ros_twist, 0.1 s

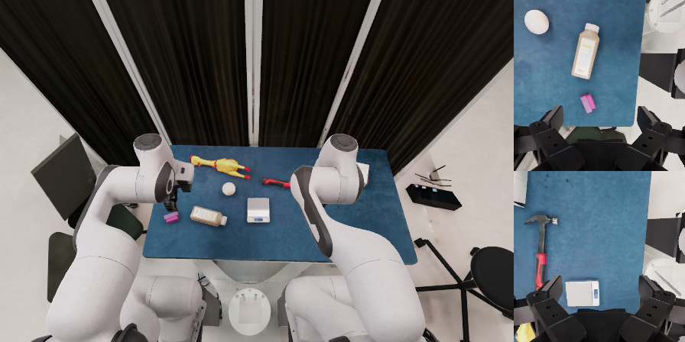R 333 -247 325, 1 2 -100, -100 3 -1, 85. L 327 247 315, -2 0 -100, -100 0 2, 85. Camera -82 -25 1197, 51 -1 -86, 0 -100 2

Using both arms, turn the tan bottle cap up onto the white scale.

right_twist: {linear: {x: 0.019, y: 0.040, z: -0.039}, angular: {x: 0.34, y: 0.00, z: 0.01}}
right_gripper: {position: 0.075}
left_twist: {linear: {x: 0.010, y: -0.022, z: -0.069}, angular: {x: 0.00, y: 0.01, z: -0.04}}
left_gripper: {position: 0.085}
